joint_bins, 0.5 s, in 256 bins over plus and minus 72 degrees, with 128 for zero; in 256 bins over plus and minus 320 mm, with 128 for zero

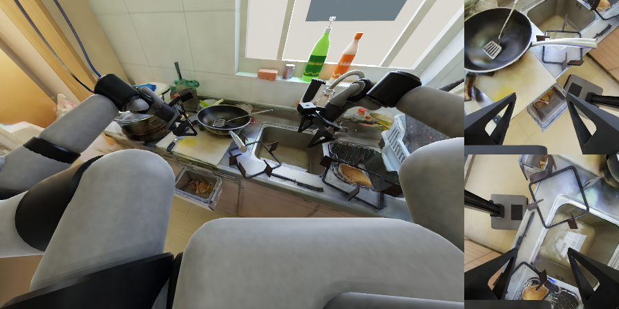R joints -22 79 -3 -133 15 31 -86, 460 -220 190, -1 38 -93, 100 4 0, 89. L joints -11 71 15 -133 35 55 -64, 507 228 204, 31 -56 -77, -88 -48 0, 89. Torso joints 556. Base. Camera 64 62 501, 70 0 -72, 0 -100 0

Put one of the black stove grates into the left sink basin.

128 128 128 128 128 128 128 252 128 128 128 128 128 128 128 252 128 138 126 128
